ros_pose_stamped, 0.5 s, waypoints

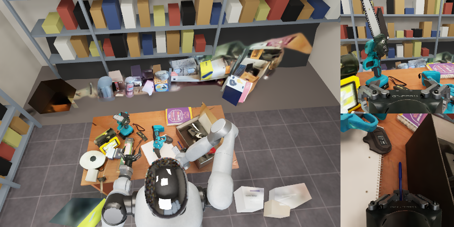R 448 -135 12, 60 -13 -79, 36 -84 41, 6. L 428 227 177, 96 -12 -25, -13 -99 0, 102. Camera -140 -8 1393, 56 -3 -83, -8 -100 -1
right_pose: {position: {x: 0.4479, y: -0.1352, z: 0.0125}, orientation: {x: 0.914, y: 0.244, z: 0.290, w: 0.148}}
right_gripper: {position: 0.0064}
left_pose: {position: {x: 0.4282, y: 0.2271, z: 0.1772}, orientation: {x: 0.788, y: -0.049, z: 0.613, w: 0.040}}
left_gripper: {position: 0.1018}

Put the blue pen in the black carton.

right_pose: {position: {x: 0.4367, y: -0.1328, z: 0.0446}, orientation: {x: 0.914, y: 0.244, z: 0.289, w: 0.148}}
right_gripper: {position: 0.0000}
